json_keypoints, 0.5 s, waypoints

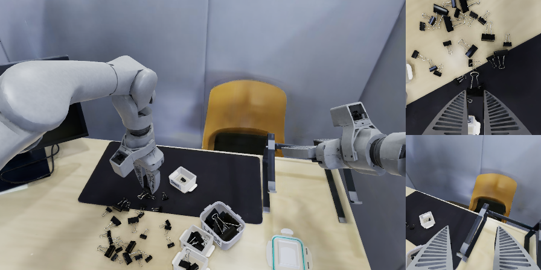R 595 -211 290, 70 32 -64, 42 -91 0, 88. L 587 206 81, 5 -1 -100, 50 87 1, 29. Camera 20 12 800, 76 5 -65, 9 -100 3
{"right": {"points": [511.7, -249.1, 366.8, 572.8, -161.5, 289.8, 618.0, -259.7, 290.0]}, "left": {"points": [581.6, 207.6, 201.0, 599.7, 227.3, 81.4, 575.1, 184.4, 80.9]}}

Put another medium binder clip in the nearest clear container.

{"right": {"points": [511.6, -248.9, 366.7, 572.1, -160.4, 289.7, 618.2, -260.4, 289.7]}, "left": {"points": [439.9, 80.8, 208.8, 449.7, 98.8, 88.7, 431.8, 60.3, 89.0]}}
